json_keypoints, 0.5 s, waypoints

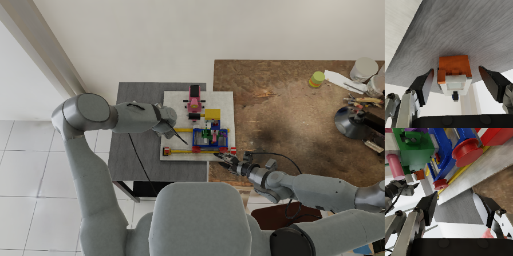R 364 -85 68, 47 68 -56, -40 -40 -82, 57. L 561 243 38, 41 41 -81, -70 72 1, 67. Camera -7 4 1229, 40 2 -91, 1 -100 -1
{"right": {"points": [308.2, -167.6, 135.2, 379.6, -69.9, 99.8, 348.5, -101.0, 36.1]}, "left": {"points": [511.5, 194.4, 135.9, 530.9, 274.6, 38.6, 591.6, 211.9, 38.1]}}

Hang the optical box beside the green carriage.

{"right": {"points": [308.2, -167.6, 135.3, 379.6, -70.0, 99.7, 348.6, -100.9, 36.2]}, "left": {"points": [518.3, 200.0, 125.0, 537.5, 280.5, 27.5, 599.0, 217.0, 27.3]}}
